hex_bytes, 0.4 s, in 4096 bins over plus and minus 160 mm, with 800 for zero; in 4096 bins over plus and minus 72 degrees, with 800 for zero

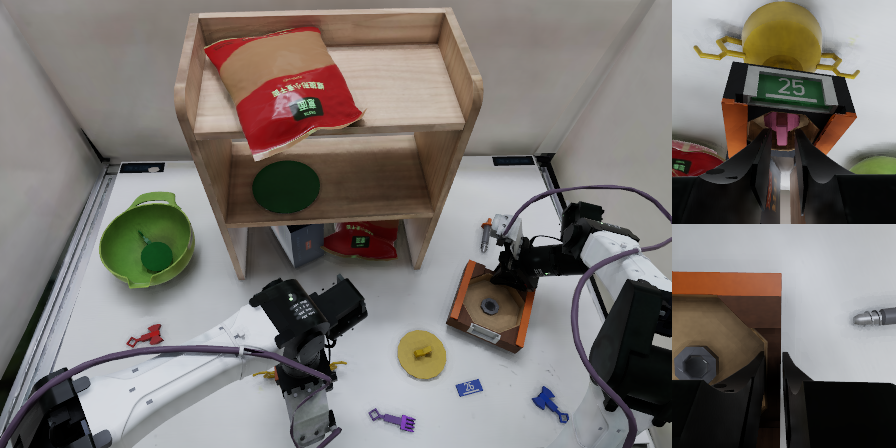R 347 779 405, -64 71 30, 43 0 90, 12. L -52 704 218, 0 100 0, -95 0 -32, 19. Camera 831, 1 83 56, 100 -2 0

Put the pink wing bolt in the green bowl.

800800800800800800FFF7FE8008197FA7FF80FFFF
